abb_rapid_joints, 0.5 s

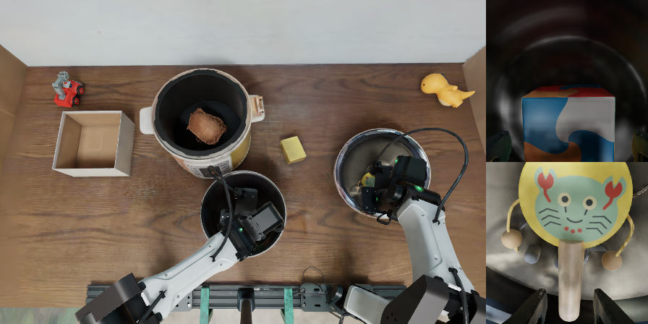R joints -21 90 52 -44 3 -16, 262 -367 64, 12 -11 -99, -12 -99 9, 32. L joints -57 97 56 -38 -14 -48, 215 7 52, 31 -1 -95, -10 -99 -2, 79. Camera 156 0 858, 27 1 -96, 0 -100 -1
T_ROB_R: MoveAbsJ [-21.4,89.9,52.4,-43.9,2.7,-16.1], vmax, fine, tool0;
T_ROB_R: g_MoveTo 32.0;
T_ROB_L: MoveAbsJ [-56.8,97.1,56.0,-38.1,-13.8,-48.3], vmax, fine, tool0;
T_ROB_L: g_MoveTo 78.5;

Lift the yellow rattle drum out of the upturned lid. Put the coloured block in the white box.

T_ROB_R: MoveAbsJ [-21.6,90.2,50.9,-41.7,2.6,-16.3], vmax, fine, tool0;
T_ROB_R: g_MoveTo 26.9;
T_ROB_L: MoveAbsJ [-56.2,97.7,54.7,-35.9,-13.5,-48.4], vmax, fine, tool0;
T_ROB_L: g_MoveTo 73.8;
